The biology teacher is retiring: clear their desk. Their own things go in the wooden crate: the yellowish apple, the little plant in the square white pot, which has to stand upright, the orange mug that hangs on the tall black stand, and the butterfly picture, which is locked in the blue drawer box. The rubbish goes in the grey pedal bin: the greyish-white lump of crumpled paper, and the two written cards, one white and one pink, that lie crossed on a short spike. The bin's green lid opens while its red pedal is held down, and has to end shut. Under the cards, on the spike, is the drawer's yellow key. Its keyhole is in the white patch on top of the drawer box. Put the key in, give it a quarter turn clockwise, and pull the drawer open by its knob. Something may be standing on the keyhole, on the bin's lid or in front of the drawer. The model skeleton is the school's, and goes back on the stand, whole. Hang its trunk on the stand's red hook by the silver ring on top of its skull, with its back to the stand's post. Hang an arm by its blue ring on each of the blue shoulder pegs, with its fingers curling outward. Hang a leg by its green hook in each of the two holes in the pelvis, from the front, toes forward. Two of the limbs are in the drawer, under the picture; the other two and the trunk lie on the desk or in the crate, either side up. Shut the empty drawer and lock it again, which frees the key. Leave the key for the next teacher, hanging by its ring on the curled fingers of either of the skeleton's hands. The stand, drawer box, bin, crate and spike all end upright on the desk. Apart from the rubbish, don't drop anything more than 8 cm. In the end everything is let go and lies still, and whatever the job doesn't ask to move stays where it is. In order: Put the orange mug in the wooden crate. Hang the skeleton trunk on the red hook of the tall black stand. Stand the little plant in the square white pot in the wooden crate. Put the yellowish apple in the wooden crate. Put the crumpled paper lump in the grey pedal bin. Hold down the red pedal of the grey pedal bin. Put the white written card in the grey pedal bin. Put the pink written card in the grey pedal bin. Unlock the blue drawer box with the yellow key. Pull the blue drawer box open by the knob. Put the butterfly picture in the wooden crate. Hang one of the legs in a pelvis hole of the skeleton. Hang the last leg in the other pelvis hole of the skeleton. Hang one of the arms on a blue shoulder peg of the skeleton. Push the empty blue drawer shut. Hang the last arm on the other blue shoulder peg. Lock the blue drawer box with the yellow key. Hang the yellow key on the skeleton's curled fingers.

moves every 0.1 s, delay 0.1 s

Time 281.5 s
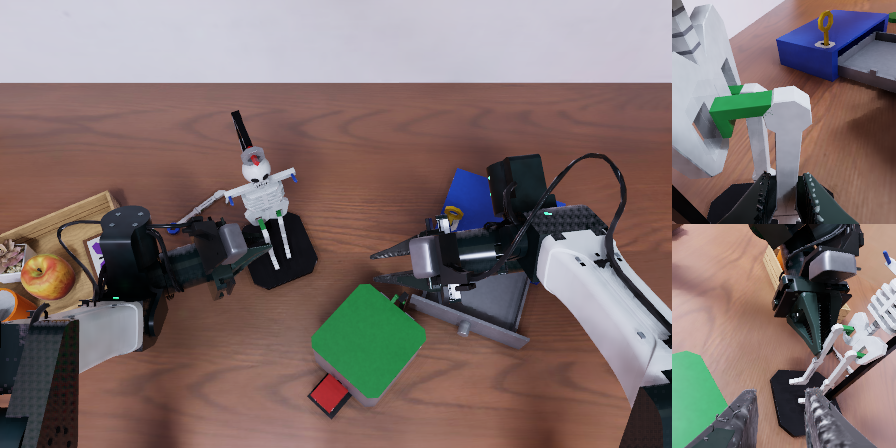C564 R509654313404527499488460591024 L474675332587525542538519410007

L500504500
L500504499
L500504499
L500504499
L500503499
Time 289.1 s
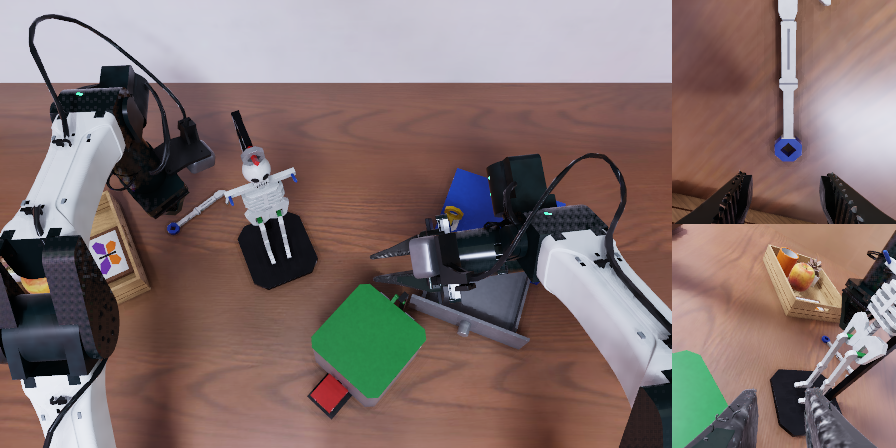C564 R509654313404528499488460591025 L431687353506600508565502424027

L502513498497498501500
L502511499498498501500
L502511499498498500500
L501510499
L500508499
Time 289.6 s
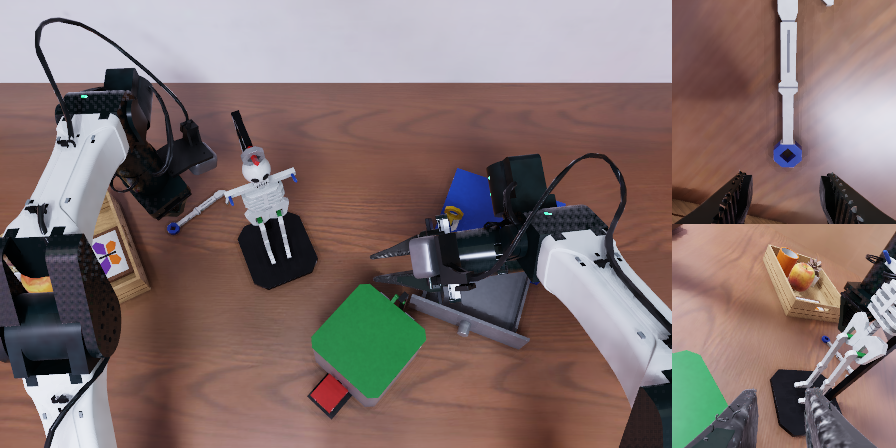C564 R509654313404528499488460591025 L432689353506600506566501425027

L500504499
hold
hold
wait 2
L500508499499500500500
L501516497
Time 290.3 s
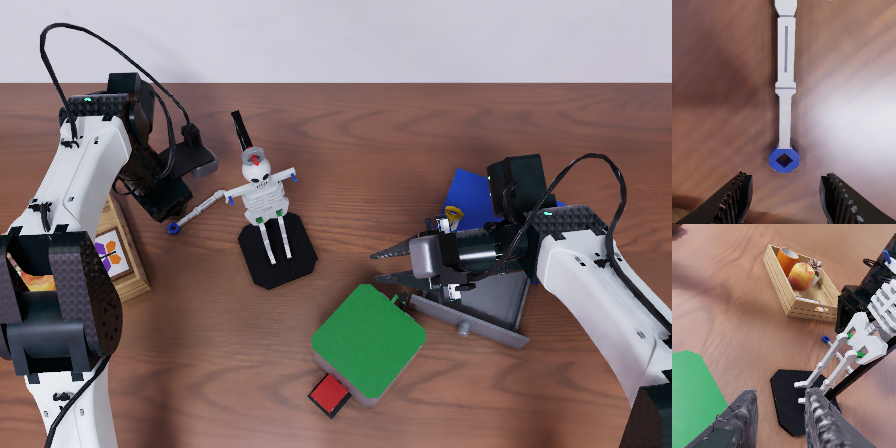C564 R509654313404528499488460591025 L432692353506600506567501426027

L502522497
L502523498
L502520501
L501518502
L501514501500500500500
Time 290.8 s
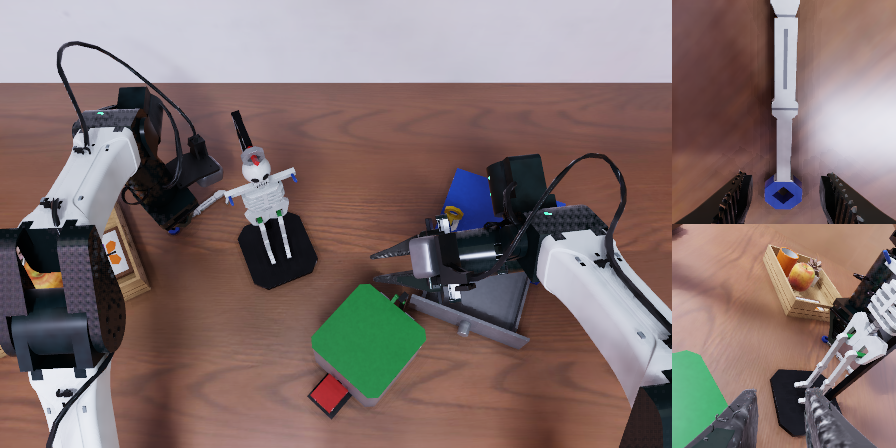C564 R509654313404528499488460591025 L432699353506600505567500426027

L501510501
L501506500
L500503500
L500502499
L500502499
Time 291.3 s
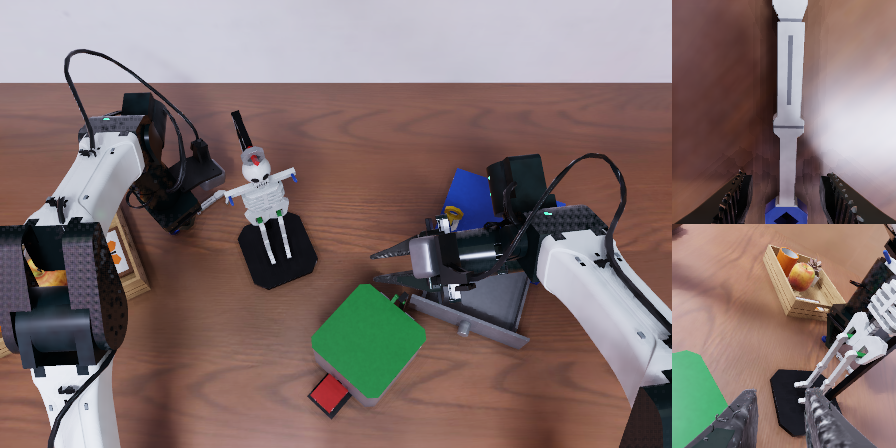C564 R509654313404528499488460591025 L432701353506600506567501426027

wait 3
L500501500500500500474
L500501500500500500474
L500501500500500500493
hold
L500501499500500500495
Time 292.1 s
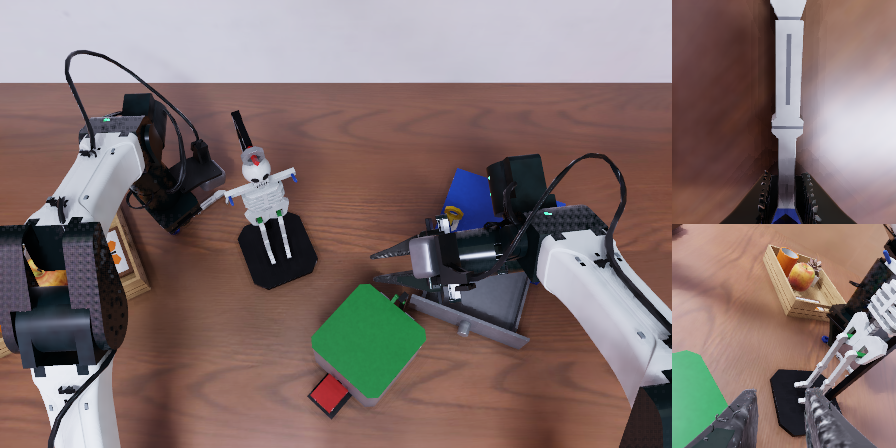C564 R509654313404528499488460591025 L432701353506600505567500426006

L500501499500500500495
L500482506503500500495
L499463512506500500495
L499456512506500500495
L498451514508500500495
L498463505504500500495
L498473498501500500495
L498476501
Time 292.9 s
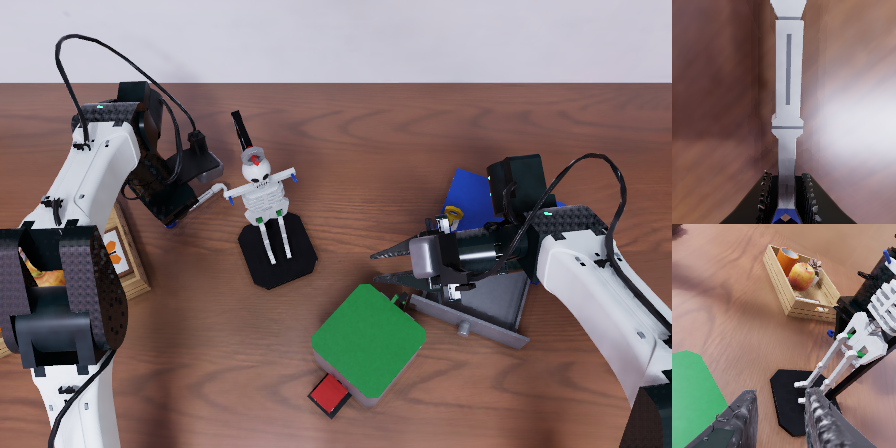C564 R509654313404528499488460591025 L433696352506600503567498426006

L498476505504500500495
L497476507505500500495
L498476508505500500495
L498476509506500500495
L498477509506500500495
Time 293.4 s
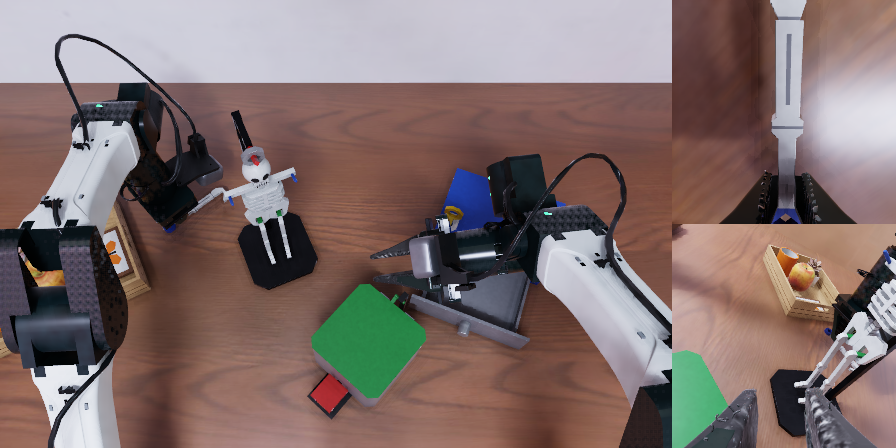C564 R509654313404528499488460591025 L433695352506600502567498426006

L499481507505500500495
L499482505504500500495
L499485504503500500495
L499490503
L499496501
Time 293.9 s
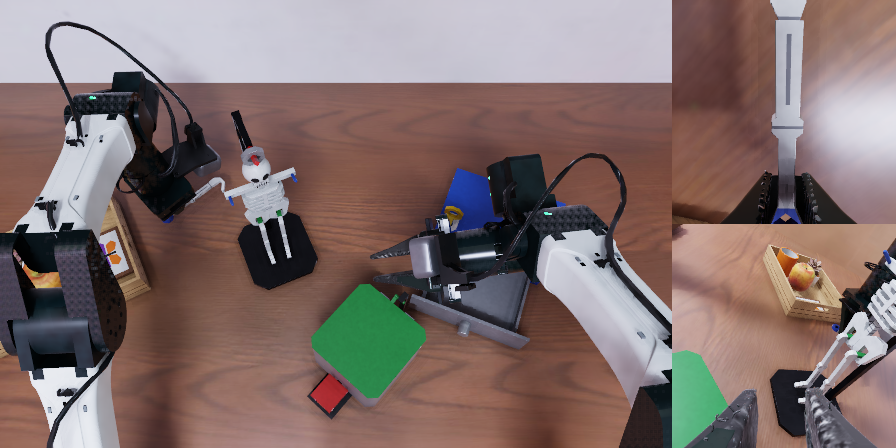C564 R509654313404528499488460591025 L433690354506600506567501426006

hold
L499502499
L499501499
L499502499
L499502499
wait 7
R503489489502503504500 L503493493500494495495
R505477479504505509500 L506486486500487491495
R506472473501505511500 L512478478501477484495
R506470476497505511500 L518473477502470478495
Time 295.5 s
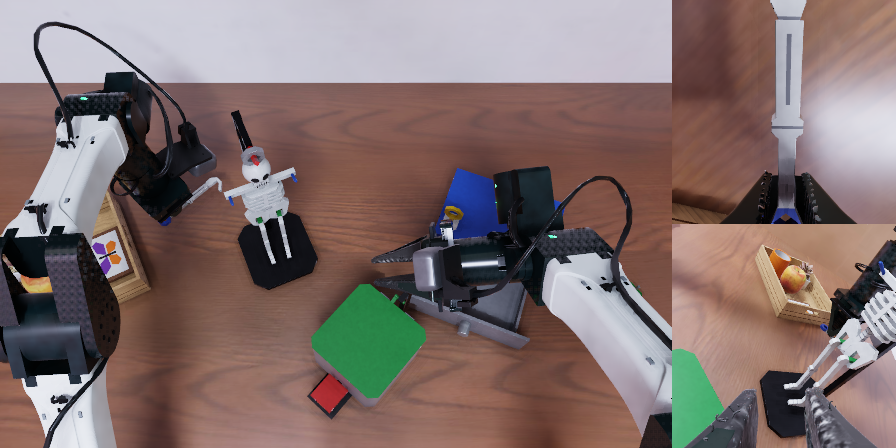C564 R510650310403522505493448585025 L433687349511599506573496432006

R505478480493504510505 L524471475501464473495
R504484481490504509505 L528472472499461470495
R504485482489503509500 L530473470495461467495
R505486482487503508500 L531472470491461465495
R505487483487504508500 L531472472487463463495
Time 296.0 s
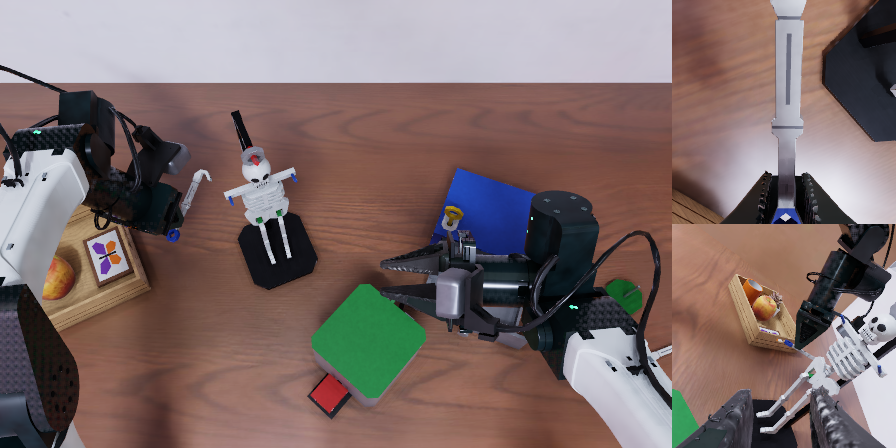C564 R511642304401509511504442581029 L440675338536591519591470471006

R505486484488504508500 L531472473484465462495
R503484485487504509500 L531471473479468462495
R502482486487504509500 L531470473476471461495
R496484490486503508505 L532469471472474461495
R489485494487502507505 L532468469469477461495
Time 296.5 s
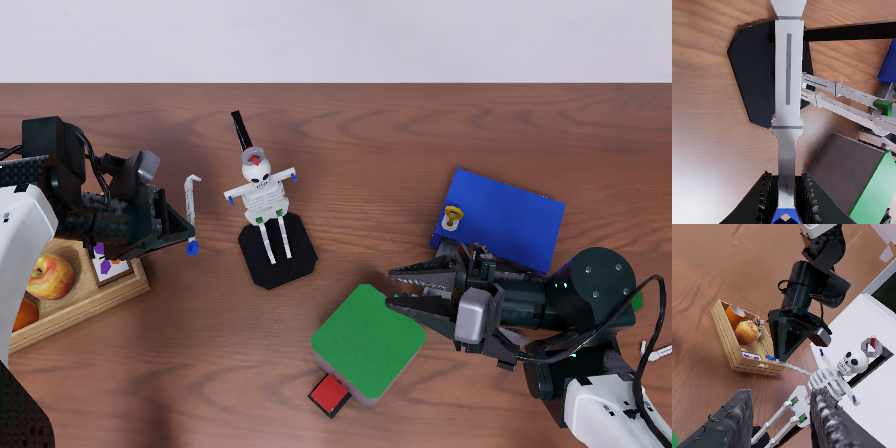C564 R512634298401497513512439578032 L450663327564574521572433518006

R483489503488503505500 L533467470467481463495
R479494508490504504500 L533466471465484464495
R481495513493505503500 L537463470464488467495
R484493516496506503500 L541461468465492469495
R490491515498506502500 L545458470470495474495
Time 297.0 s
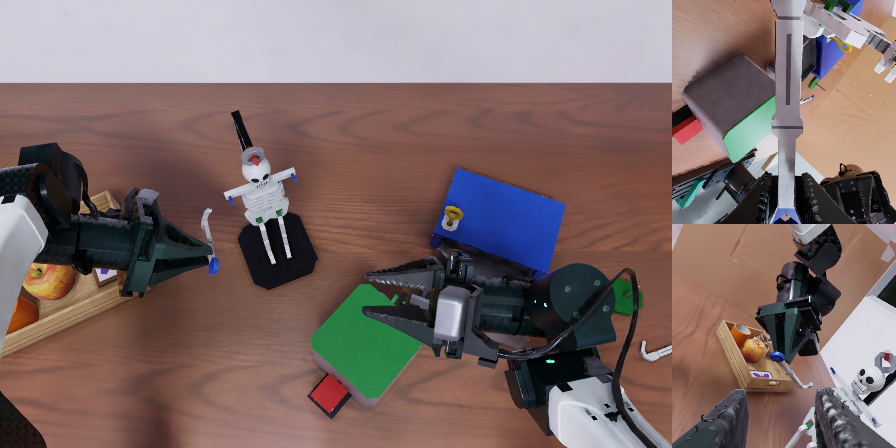C564 R504633298401495512513447584034 L462650313587550507534431564006

R495491512499506502500 L549456472475496478495
R498491509500505502500 L544462475481497484495
R498492507501504501500 L538468478485498489495
R498492506501503501500 L534475482487498492495
R498492505501503501500 L532479482487498493495
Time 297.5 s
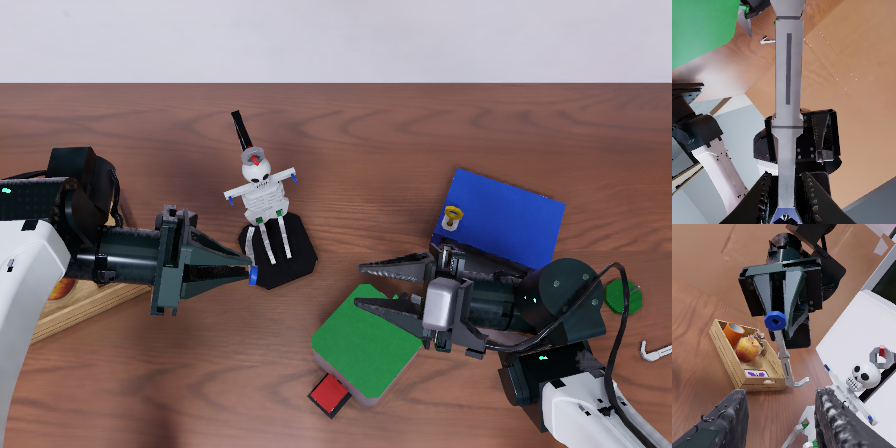C564 R503633300401495515516449585034 L478635304593536503523435573006

R499492504502502501500 L531480481485498494495
R500495503 L529482480485499496495
R500496501 L529483480485499497495
L529485481486500498495
L527487485486498499495
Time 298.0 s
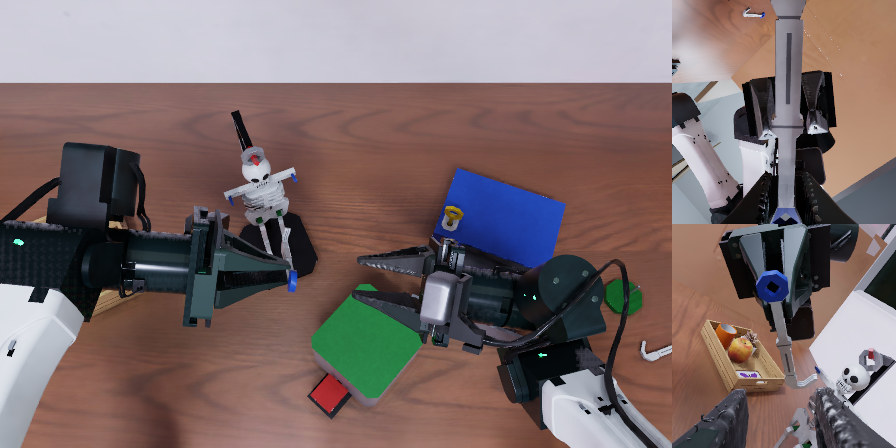C564 R503631301402494517518448583034 L489624298595531502520435573006

L525490489485496500495
L517499494485496501495
L509507497486496502495
L504511500490498502495
L504511500493499502495
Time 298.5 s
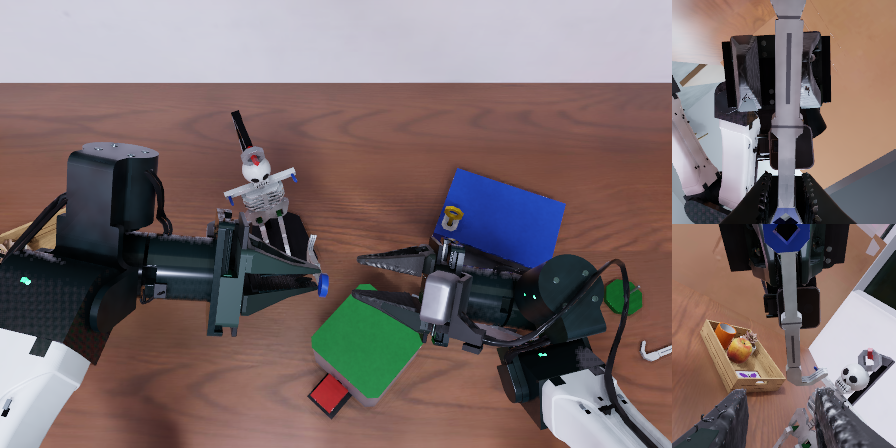C564 R503631301402494517518448583034 L494619295595531503516442580006

L504509500495500501495
L504509500496501501495
L503508500
L502506501
L502506502
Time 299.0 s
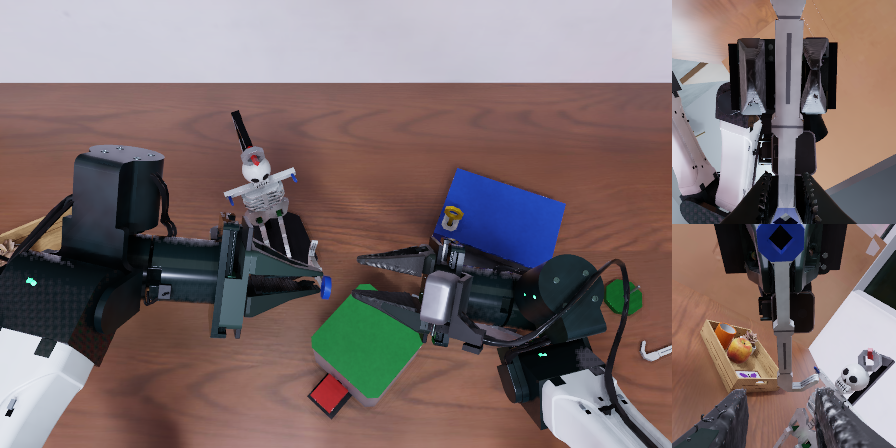C564 R503631301402494517518448583034 L495620295595531502517444581006

L501504502
L501503502
hold
hold
hold
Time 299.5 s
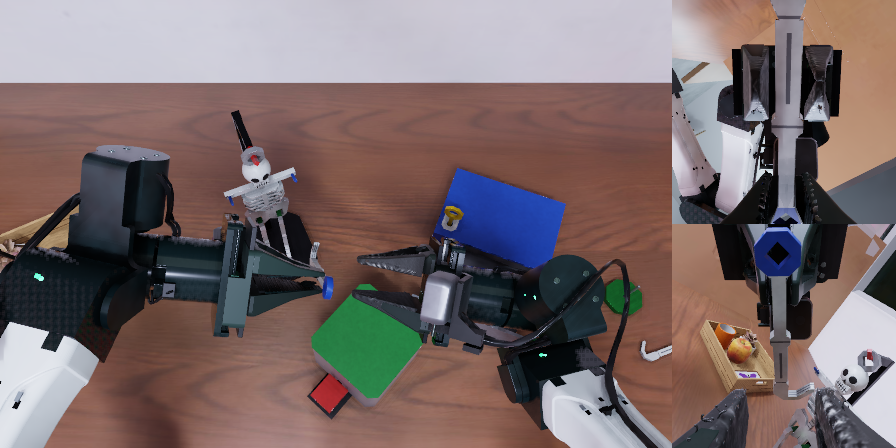C564 R503631301402494517518448583034 L495621295595532501517445582006

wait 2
R495495498501500500500
R490491496503500500500
R485494500502501500500
R484502508501504499500
R485506512500505498500
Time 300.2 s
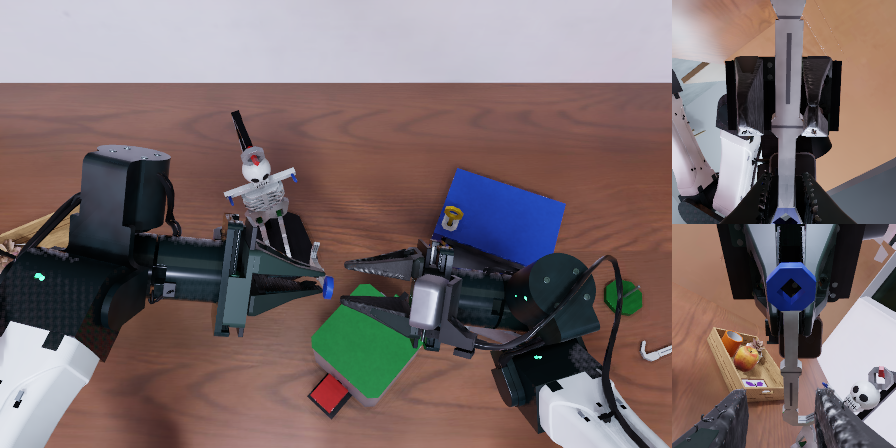C564 R498628299401494514515448584034 L496621295595532501518445582006

R486507514501506498500
R489506513501506499500
R490506512501505499500
R492507512501505499500
R494506512501504499500
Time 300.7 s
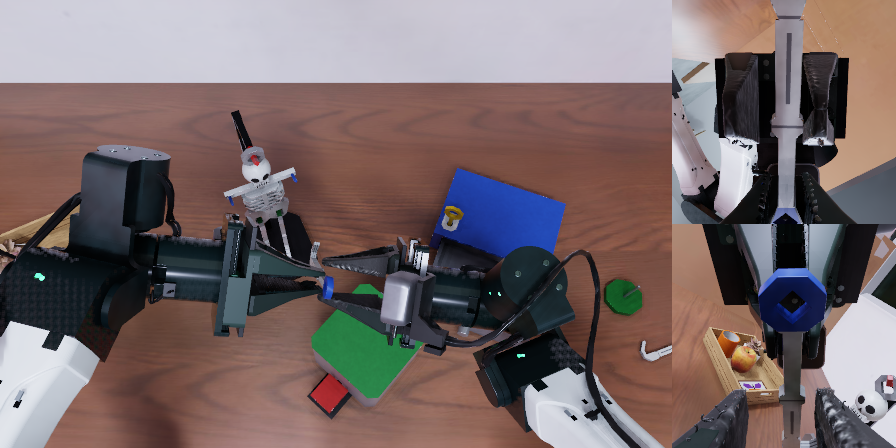C564 R493628301401495516516448584034 L496621295595532501518445582006

R497507510500504499500
R498506509500503499500
R499507508
R499507507
R499508507
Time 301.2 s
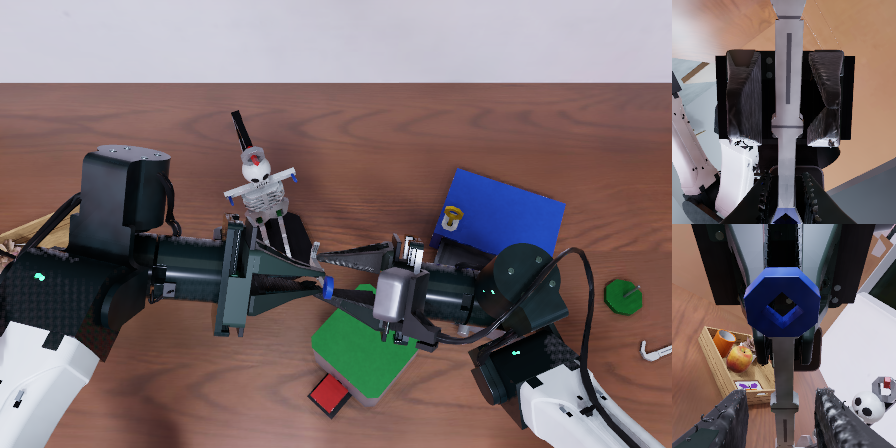C564 R493628301402495517517448584034 L496621295595532501518445582006

R499508507
R499506506
R500503503
hold
hold
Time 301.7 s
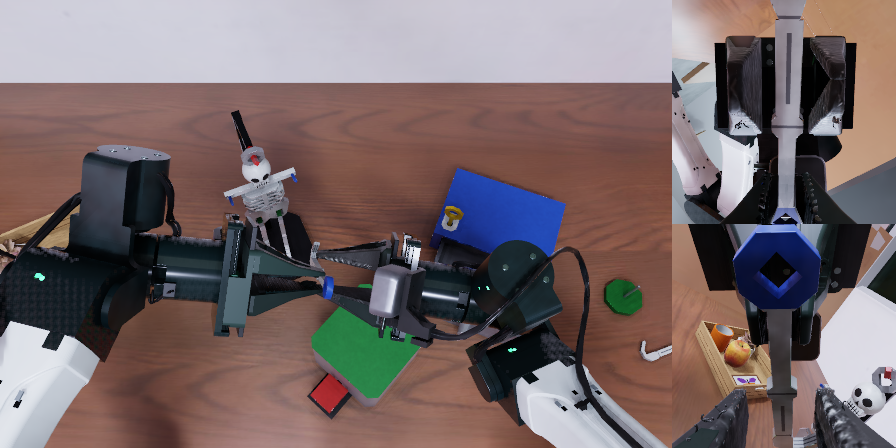C564 R492630303402496519518448583034 L496621295595532501518445582006

hold
R500500500500500500466
R500500500500500500466
R500500500500500500489
R500500499500500501493
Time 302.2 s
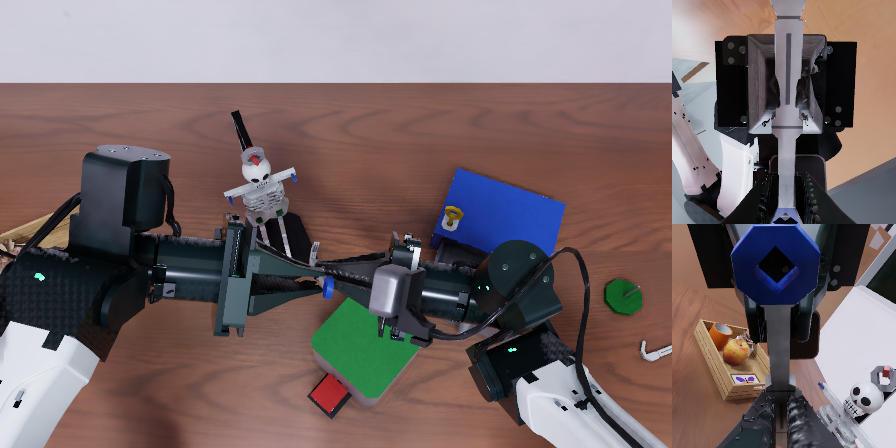C564 R493630303402496519518448583008 L496621295595531501517445582006

R500499499500500501493
R500500499499500500493
hold
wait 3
L500500499500500500518
L500500499500500500518
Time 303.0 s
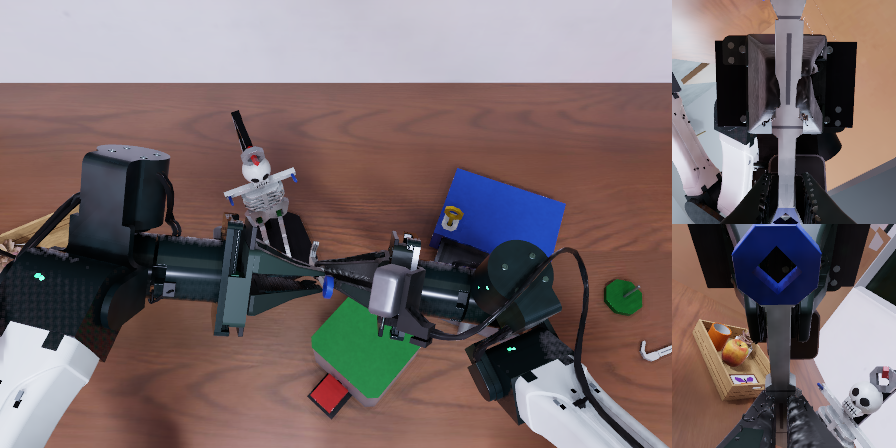C564 R492630303402496519518448583008 L496621295595532501518445582016

L500500499500500500513
hold
hold
hold
L489491506502498499500
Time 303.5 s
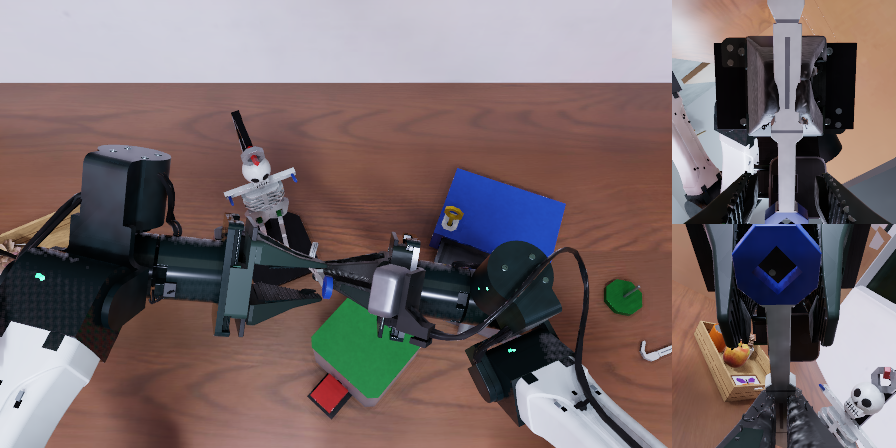C564 R492630303402496519519448584008 L496621295595532501518445581023

L479482513504496498500
L473479512505497498500
L472481508507500498500
L478491498506503499500
L483497494507506499500
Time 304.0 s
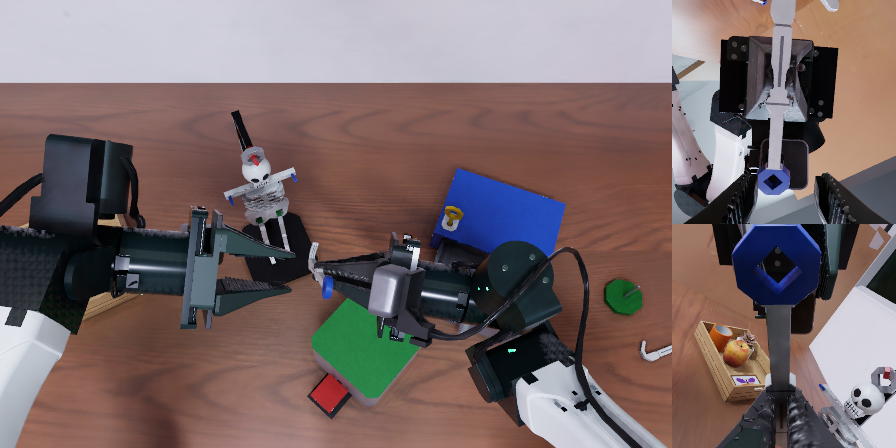C564 R492630303402496519519448584008 L487619296594533503515451586023

R498504501497505500493 L490496496508505498500
R496508502493510500493 L494493502511504497500
R494513508486518499493 L497491504510502497500
R494519517480525499493 L497491503507501498500
R496521527477532499493 L497493503504500498500
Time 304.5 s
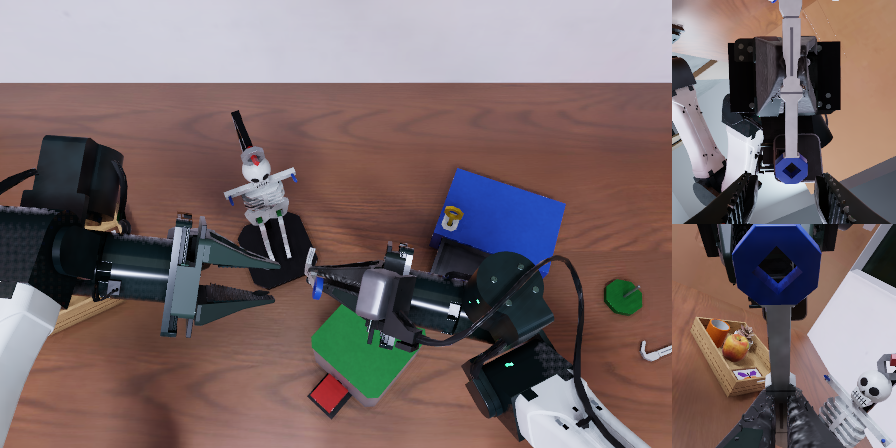C564 R490633303405501531528457586008 L485619294594533500519447583023

R498523534475538499493 L497493503503499498500
R501526538473541499493 L498495503
R504524540473544499493 L499496501
R507519543475546500493 L500497501
R509518545476547500493
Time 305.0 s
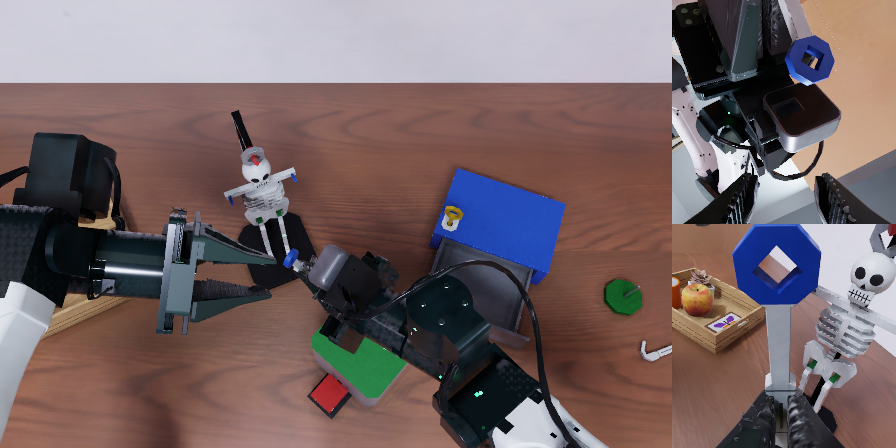C564 R487647313432530567566487574008 L484618295595532501518445581023

R510518543478544501493
R509515541481541502493
R507511536487533503493
R504510531491526504493
R501506524496516504493
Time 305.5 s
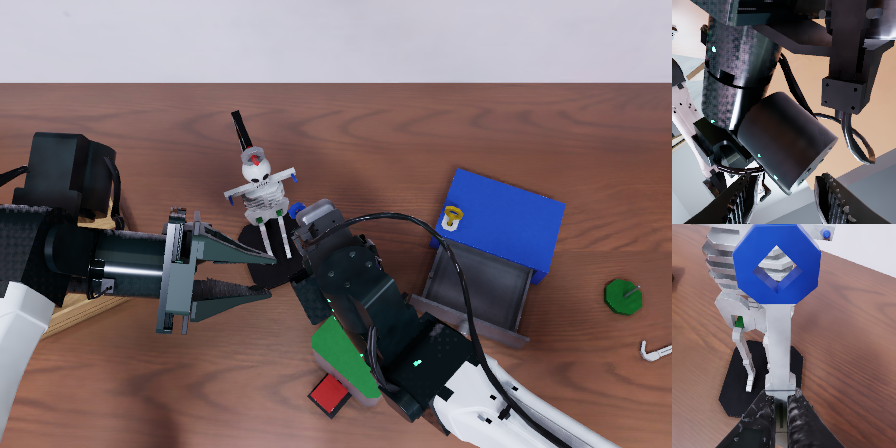C564 R490655324464549579590497543008 L484618295595531501518445581023

R498503520498509504493
R497499514500505503493
R496497510501503502493
R497498508
R497498508
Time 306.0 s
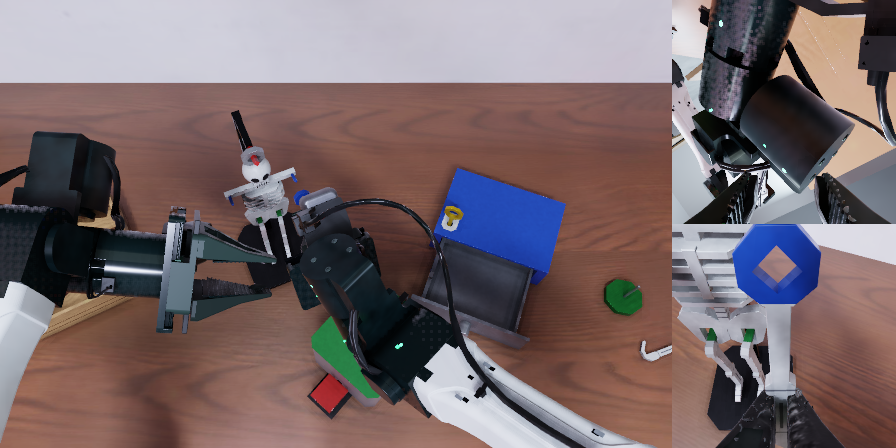C564 R490657327468550580593500537008 L484618295595531501517445582023

R496498508
R496498507
R497498506
R499498504
R499498502
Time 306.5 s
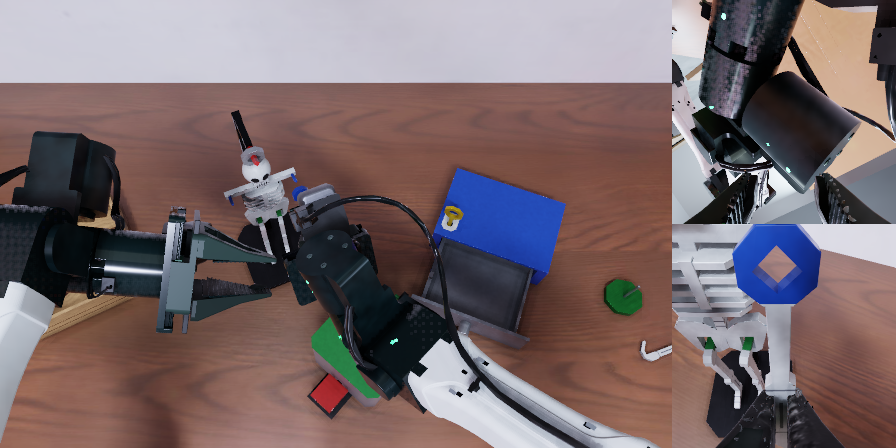C564 R489656328468550581593500536008 L484618295595531501517445582023

hold
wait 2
R499501503
R498502505
R498504507
R499504508
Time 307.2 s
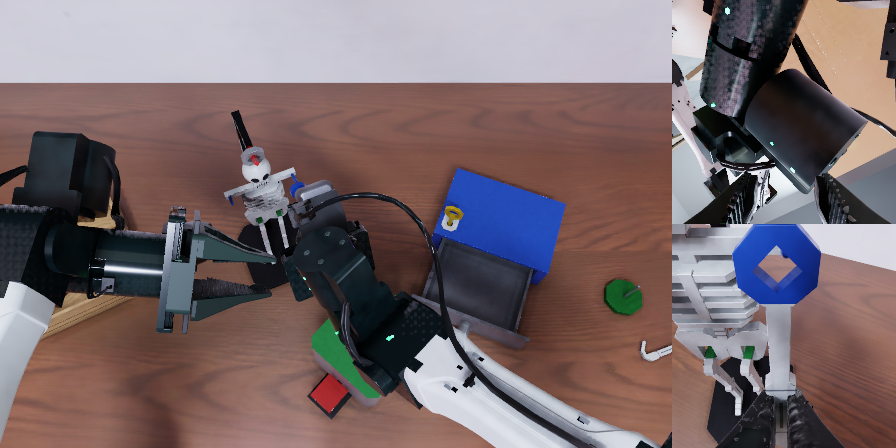C564 R488656330469549581593501536008 L484618295595531501517445582023

R499503507
R498502505
R498500502
hold
hold
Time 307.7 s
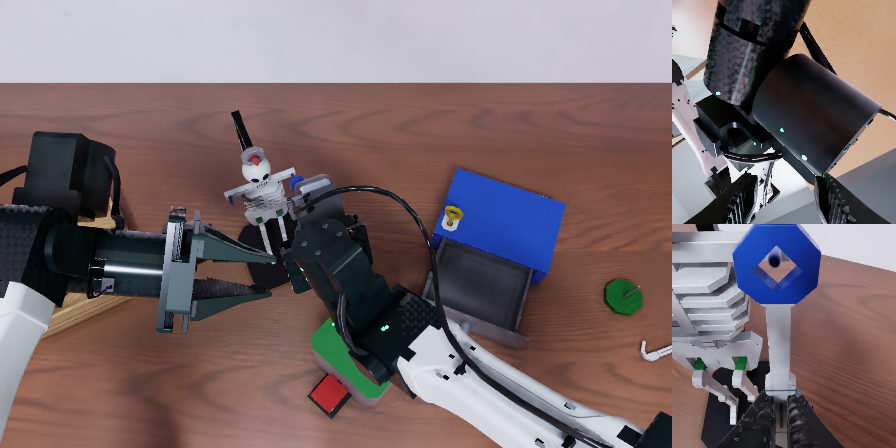C564 R488657332470549582594501535008 L484618295595531501517445582023

hold
R499501501500499500493
R498502502500500500493
R497503503
R497504503
R498503503
R498503504
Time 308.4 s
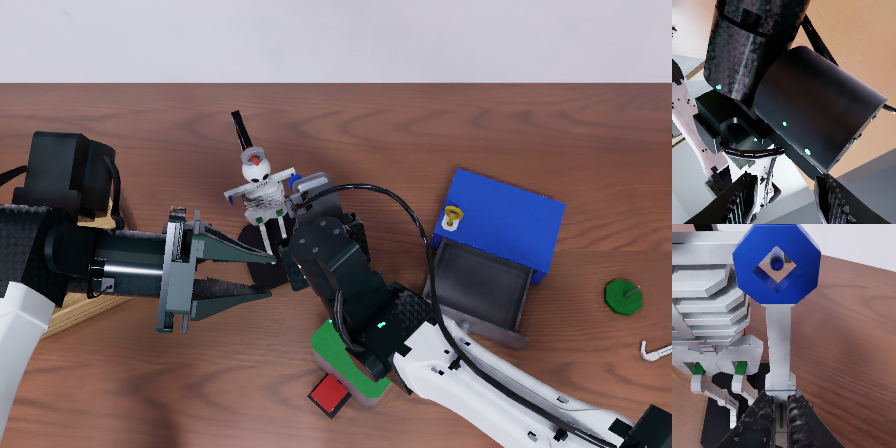C564 R487658333470549582594501535008 L484618295595531501517445582023

R498503505
R498503505
R498503504
R498502504500498500493
R498502503
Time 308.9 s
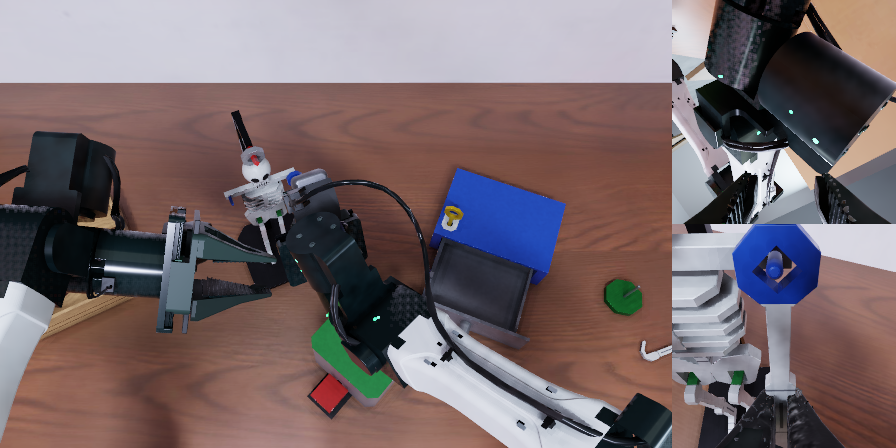C564 R487659335470549582594501534008 L484618295595531501517445582023

R497502502
R497502501
R497501500
hold
hold
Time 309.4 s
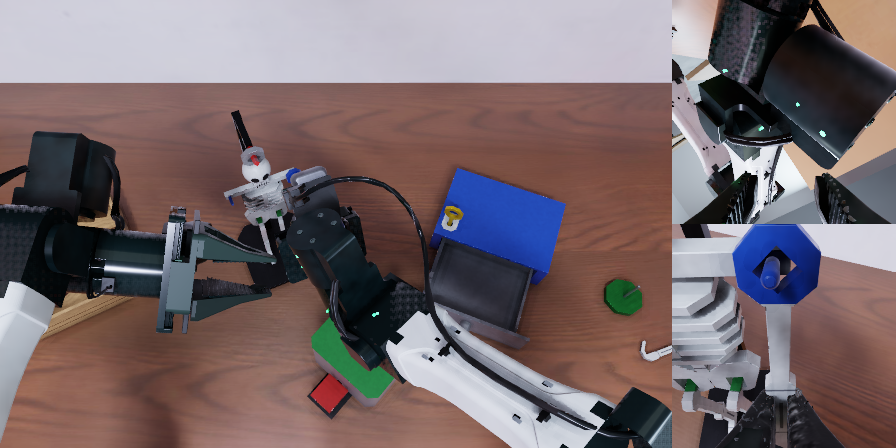C564 R486659336469549582594502534008 L484618295595531501517445582023

hold
hold
hold
hold
hold
hold
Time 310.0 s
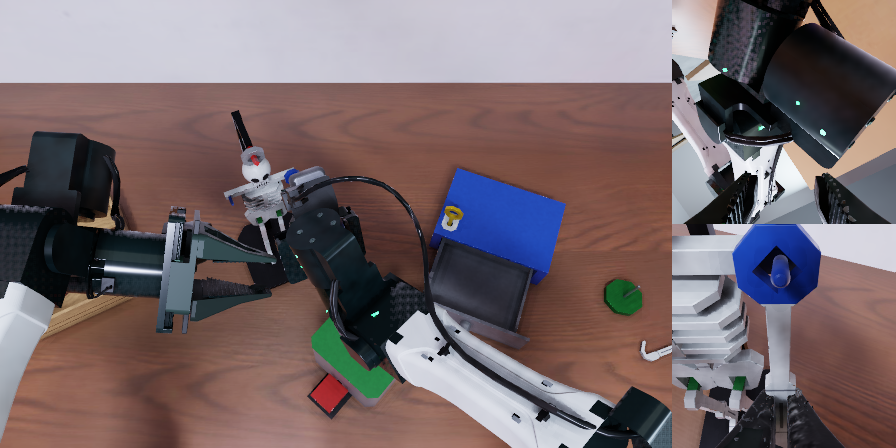C564 R486659336468549581593501536008 L484618295595531501517445582023

R500500500500500500515
R500500500500500500515
R500500500500500500511
hold
hold
hold
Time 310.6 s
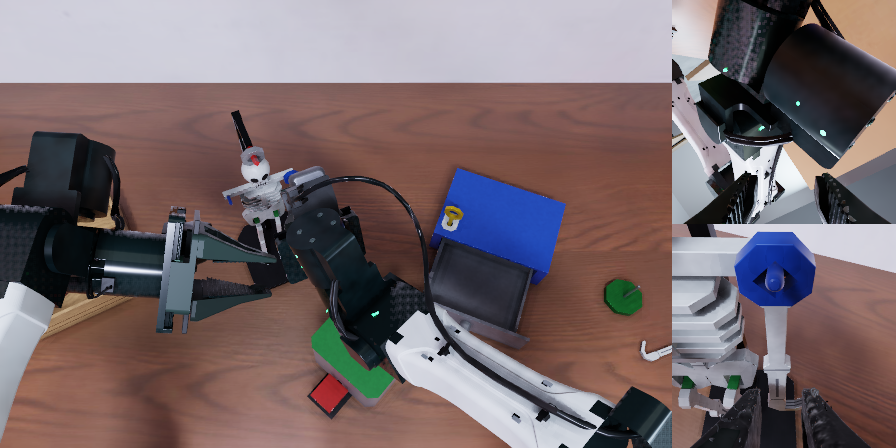C564 R486659336468549581593501536021 L484618295595531501517445582023

R503493491
R506487483501499501500
R512485475500500501500
R519485468500501501500
R529491463497505501500
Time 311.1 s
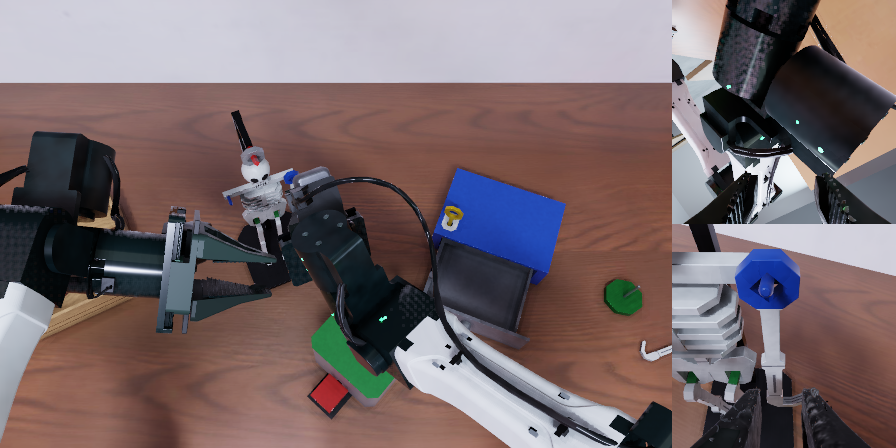C564 R489654331468549581593501536021 L484618295595531501517445582023

R538497461495509502500
R553501461493515506505
R563504462491519509505
R569514463490523512505
R572521465489526513500
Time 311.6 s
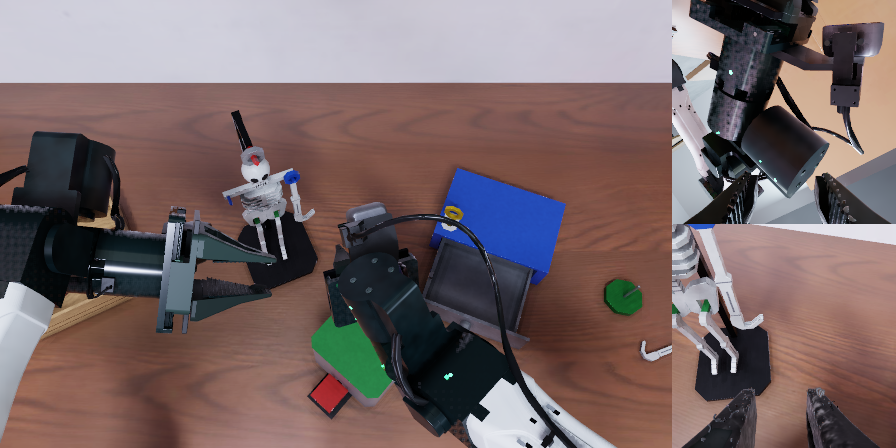C564 R507654317476555580597509522027 L484618295595531501517445582023

R572533464488527513505
R570540464488527514500
R564550465487527513500
R558558465486526512500
R545564469485524511500
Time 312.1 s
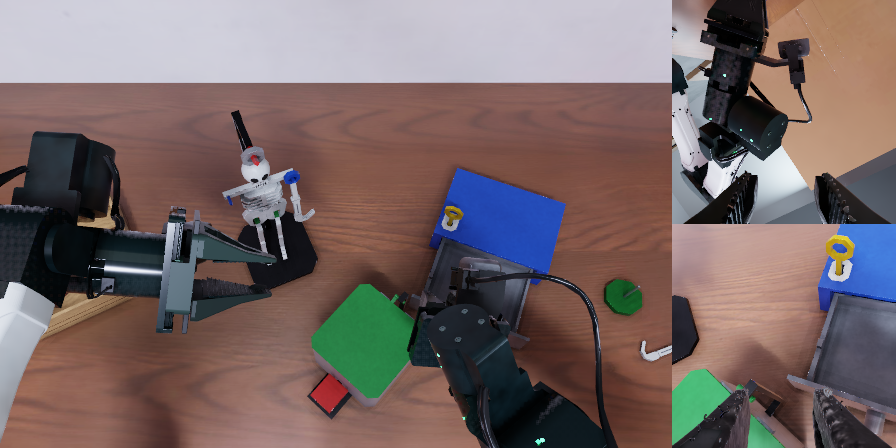C564 R534668304494565576596524487032 L484618295595531501517445582023

R536565472486522511500
R522554481490518512500
R514542488494515512500
R508528491495510508500
R507520489495507504500
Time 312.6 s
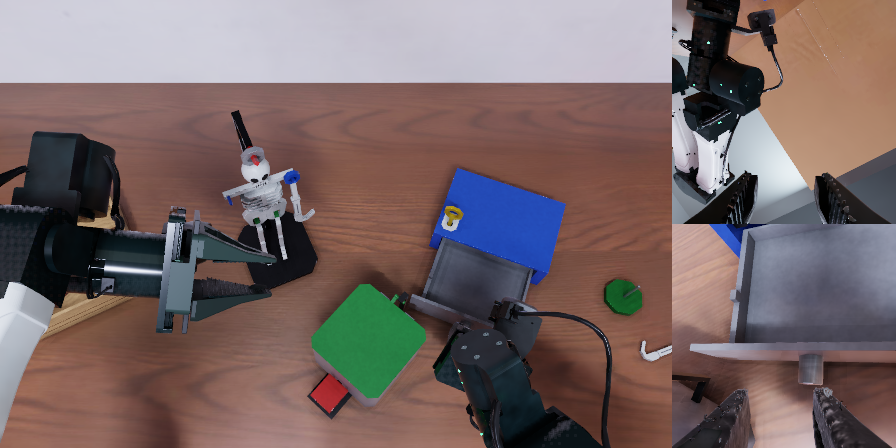C564 R542684300500572569587534465032 L484618295595531501517445582023

R505514490497504502500
R505513491497503500500
R505513491497502500500
R506513491497502499500
R504509493
